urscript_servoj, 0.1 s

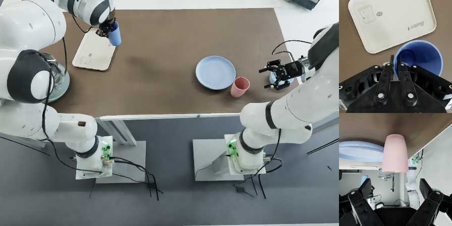R joints -23 -5 -25 -145 34 84 25, 270 -463 126, -7 90 -42, -100 -8 0, 88. L joints -7 -12 -15 -129 17 125 -86, 513 305 194, 20 24 -95, 85 -52 5, 8. Camera -251 -1 930, 40 0 -92, -2 -100 0
servoj([-0.3951, -0.0919, -0.4444, -2.5336, 0.5923, 1.4742, 0.4374]) # right
rq_move(1) # right
servoj([-0.1166, -0.2027, -0.2647, -2.2547, 0.2973, 2.1852, -1.5033]) # left
rq_move(233) # left

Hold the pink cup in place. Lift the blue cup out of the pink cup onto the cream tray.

rq_move(0) # right
servoj([-0.0707, -0.1829, -0.2396, -2.2696, 0.3487, 2.2200, -1.5494]) # left
rq_move(255) # left
